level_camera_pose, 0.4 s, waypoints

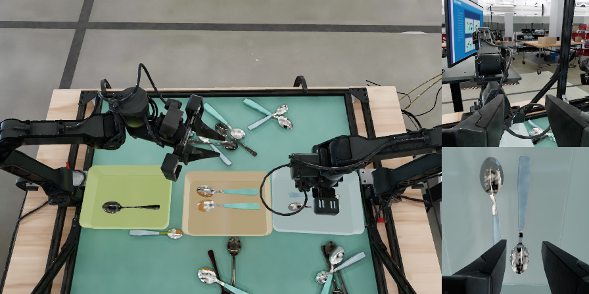R 257 922 292, 0 100 0, 7 0 100, 28. L -22 649 298, 95 -1 -30, -30 0 -95, 33. Camera 1016, -2 91 42, 100 2 0
R564731323500600500507500600028 L495662324595499470470500405033

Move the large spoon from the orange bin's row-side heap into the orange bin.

L508679345594532489482519403034
